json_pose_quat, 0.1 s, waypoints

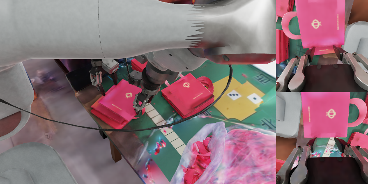R 372 -112 83, -2 22 -97, 96 28 4, 61. L 327 37 77, 8 -20 -98, -96 -27 -3, 61. Camera 20 -568 778, 40 55 -73, 81 -59 0
{"right": {"position": [0.372, -0.112, 0.083], "rotation": [0.076, -0.594, -0.796, -0.084], "gripper": 0.061}, "left": {"position": [0.327, 0.037, 0.077], "rotation": [0.055, 0.792, -0.600, 0.095], "gripper": 0.061}}

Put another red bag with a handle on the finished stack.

{"right": {"position": [0.434, -0.138, 0.086], "rotation": [0.051, -0.635, -0.764, -0.104]}, "left": {"position": [0.410, 0.007, 0.081], "rotation": [0.050, 0.756, -0.641, 0.126]}}
